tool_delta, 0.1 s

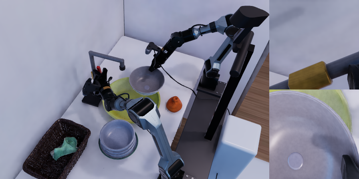R 92 1021 969, -51 86 -9, 33 28 90, 6. L -198 966 895, -44 -1 90, 36 -92 17, 0. Camera 1186, 0 78 63, 100 0 0

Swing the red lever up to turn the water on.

R500500500500500500494 L486511506496497500500
